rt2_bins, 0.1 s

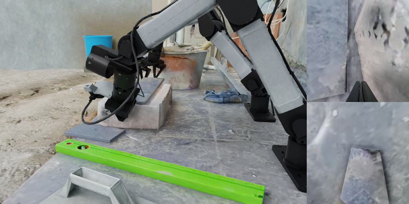R 448 -472 71, 22 -12 -97, -45 -89 0, 97. L 449 55 47, 22 -48 -85, -19 -87 45, 2. Camera 247 797 305, 14 -95 -27, -99 -14 0

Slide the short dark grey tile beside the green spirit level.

0 128 128 128 128 128 128 0 129 127 126 128 127 128 251
